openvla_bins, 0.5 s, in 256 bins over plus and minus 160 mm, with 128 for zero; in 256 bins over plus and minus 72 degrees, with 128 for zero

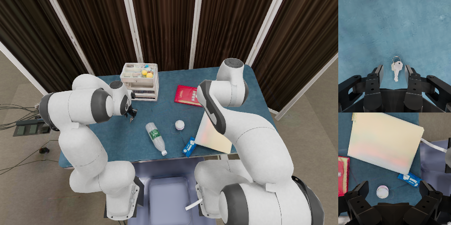R 234 -8 957, -1 53 85, -3 84 -53, 85. L -264 21 1243, 3 51 86, 98 14 -12, 38. Camera 1118, -2 -51 -86

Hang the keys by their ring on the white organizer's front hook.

128 128 128 128 128 128 255 130 132 133 128 128 128 114
